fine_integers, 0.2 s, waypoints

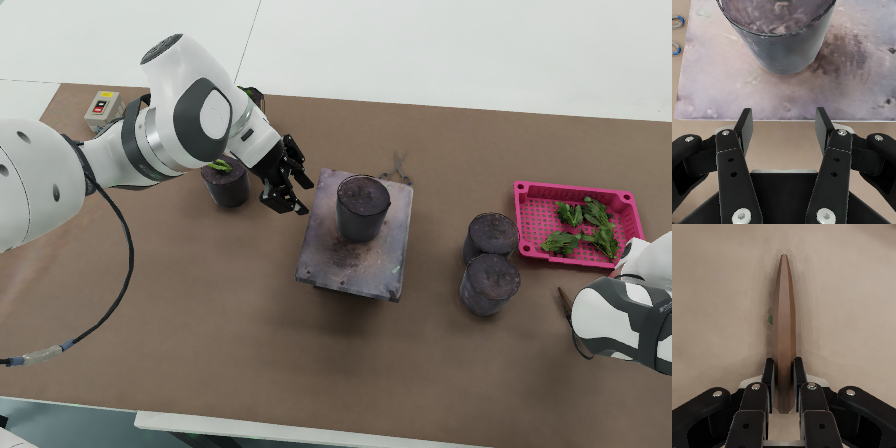R 358 -411 19, 9 2 -100, 36 -93 1, 17. L 493 114 170, -3 -49 -87, -100 5 0, 56. Camera -10 5 864, 54 6 -84, 9 -100 -1
35789,-41111,1862,-30772,-5739,-1481,1721,49348,11386,17042,18741,-19753,4948,5554

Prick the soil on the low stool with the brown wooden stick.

35988,-41180,1721,-30756,-5556,-1550,22,49371,11386,17049,18737,-19756,4947,5604
